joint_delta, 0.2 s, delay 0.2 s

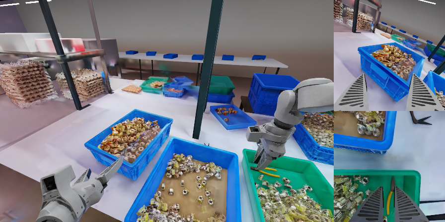R joints 64 -71 -157 -116 31 -44 47, 295 -390 69, 7 -1 -100, 96 -25 7, 29. L joints 141 -18 -10 -166 -18 31 -11, 212 261 165, 92 0 -38, 13 -94 32, 119. Base. Camera -119 26 594, 87 0 -50, 0 -100 0

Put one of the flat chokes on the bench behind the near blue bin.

R582536506444511484593507 B500500500
